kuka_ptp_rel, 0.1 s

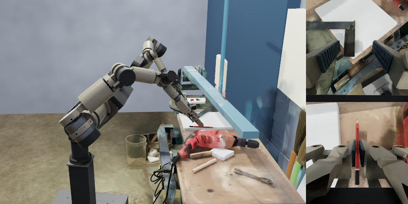R joints 84 115 108 49 -29 40 46, 727 -90 54, 67 2 -74, 3 -100 0, 6. L joints -102 78 14 -108 -108 59 -68, 605 138 109, 54 -29 -79, -48 -88 0, 57. Base. Camera 692 -1762 782, -12 93 -34, 99 13 0

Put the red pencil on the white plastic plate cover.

R: PTP_REL {A1 -0.59, A2 -0.48, A3 1.00, A4 -0.53, A5 -0.12, A6 -0.10, A7 -1.97}
R: GRIP(0.0)
L: GRIP(57.6)
